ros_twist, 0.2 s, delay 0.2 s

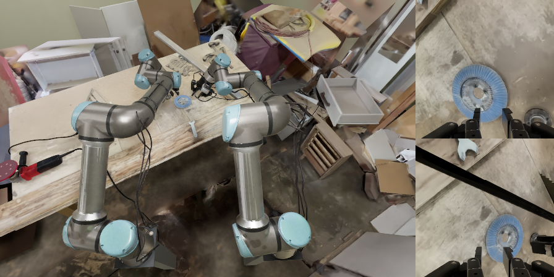R 783 37 87, 13 48 -87, 22 84 50, 32. L 830 166 62, 6 -34 -94, 14 93 -33, 32. Camera -143 -10 1034, 55 -1 -84, -4 -100 -2

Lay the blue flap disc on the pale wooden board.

right_twist: {linear: {x: 0.001, y: 0.002, z: -0.001}, angular: {x: 0.00, y: 0.00, z: 0.00}}
right_gripper: {position: 0.032}
left_twist: {linear: {x: -0.001, y: 0.003, z: 0.002}, angular: {x: -0.02, y: 0.00, z: -0.02}}
left_gripper: {position: 0.032}
